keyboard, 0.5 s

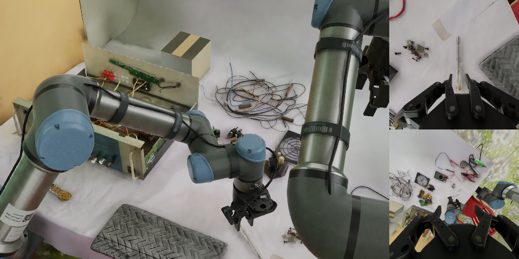R 370 794 956, -18 98 -1, 4 0 -100, 87. L 139 1268 990, 0 100 0, -91 0 -41, 36. Camera 1307, 0 68 74, 100 0 0

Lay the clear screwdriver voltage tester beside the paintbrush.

L> f18 x1
